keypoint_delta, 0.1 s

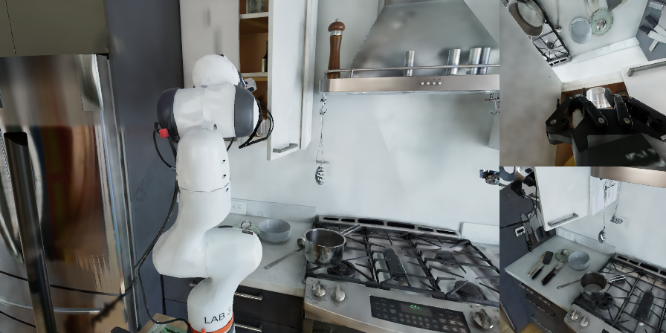R 14 93 1220, 39 71 58, -80 -5 60, 50. Camera 713, 0 23 97, 100 0 0

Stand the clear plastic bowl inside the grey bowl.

R499474561522474505533481505
